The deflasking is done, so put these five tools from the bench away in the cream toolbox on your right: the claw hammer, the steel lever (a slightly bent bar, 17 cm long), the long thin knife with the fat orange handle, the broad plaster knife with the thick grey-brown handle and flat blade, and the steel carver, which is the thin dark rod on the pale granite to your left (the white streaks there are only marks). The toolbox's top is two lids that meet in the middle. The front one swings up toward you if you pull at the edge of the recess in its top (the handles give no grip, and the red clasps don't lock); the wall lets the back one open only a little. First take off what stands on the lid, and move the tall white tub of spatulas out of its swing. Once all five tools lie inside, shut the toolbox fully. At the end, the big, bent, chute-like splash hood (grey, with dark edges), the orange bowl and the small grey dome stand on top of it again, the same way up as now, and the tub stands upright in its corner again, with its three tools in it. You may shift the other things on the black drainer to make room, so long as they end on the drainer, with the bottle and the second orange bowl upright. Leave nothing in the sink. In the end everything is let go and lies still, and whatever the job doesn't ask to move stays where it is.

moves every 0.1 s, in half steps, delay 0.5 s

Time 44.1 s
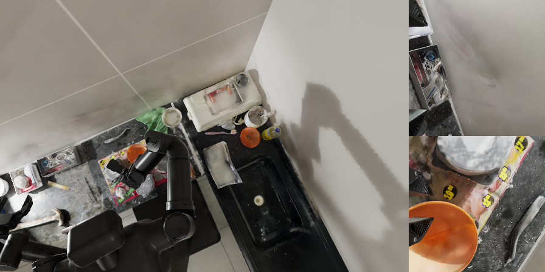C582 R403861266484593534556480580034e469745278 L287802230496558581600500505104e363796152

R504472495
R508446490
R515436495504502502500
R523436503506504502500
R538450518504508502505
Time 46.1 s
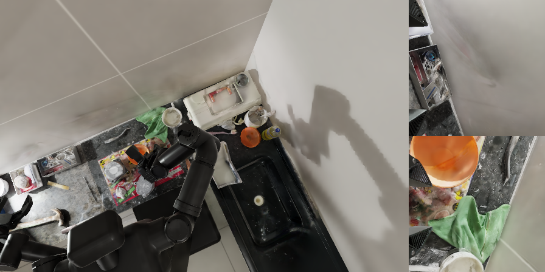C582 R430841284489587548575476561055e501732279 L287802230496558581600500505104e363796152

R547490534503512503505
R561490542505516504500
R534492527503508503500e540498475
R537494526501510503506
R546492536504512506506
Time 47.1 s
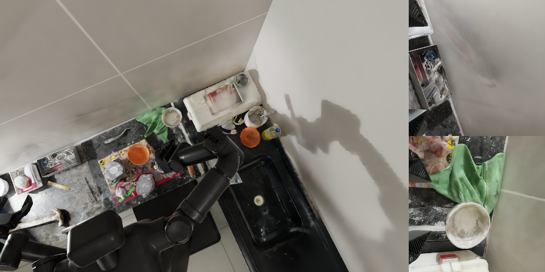C582 R452837300493583555587477545067e523728269 L287802230496558581600500505104e363796152

R537494530503510503500
R538494528503510503506
R550492537505512504505
R563490547505516504500
R538494528503510503500
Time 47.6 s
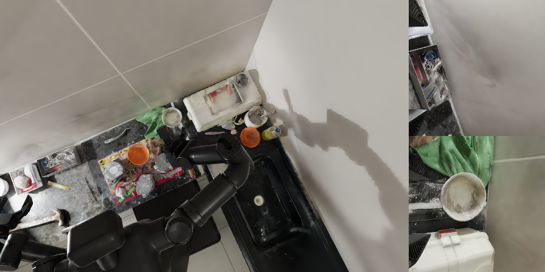C582 R464835309497581558591479534074e532727262 L287802230496558581600500505104e363796152

R537492530503510503505
R547490538505512504505
R560488548507516505500
R535492531505508504500
R537492532503508503505
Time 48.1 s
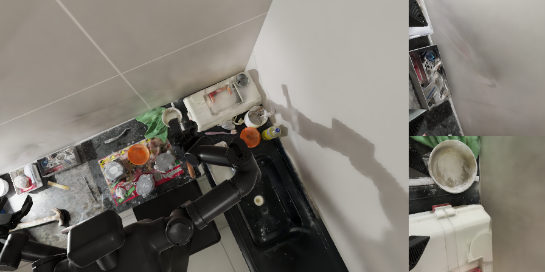C582 R476833317501579561595480524079e538727255 L287802230496558581600500505104e363796152

R546490540505512504500
R562488549507516505500
R536492529503510503500
R537494530503510503500
R546492540505512504500
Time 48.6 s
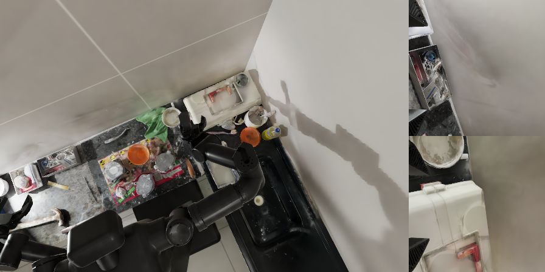C582 R487831325505577563597482515084e542727250 L287802230496558581600500505104e363796152

R562490549507516505500
R537492530505510504500
R537494530503510503500
R547494538505512504500
R561490551507516503500
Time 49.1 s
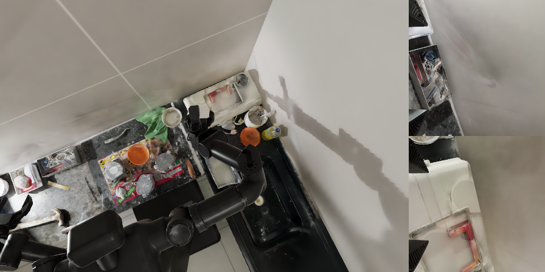C582 R498830333509576565599485504088e544727247 L287802230496558581600500505104e363796152

R537494530503510503500
R536496529503508503506
R547494538505512504506
R560492548507514503505
R536496528504508502500
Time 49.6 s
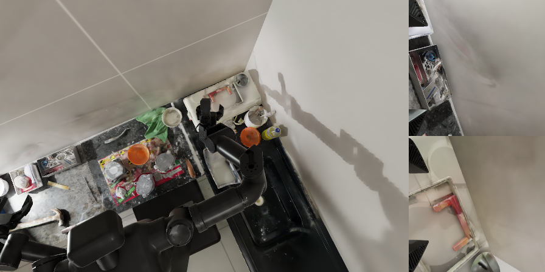C582 R511828342514573567599488492088e544727246 L287802230496558581600500505104e363796152

R539498527503508503500
R548498537504512506500
R564494545506516502500
R536496528502508501500
R536496528504508502505
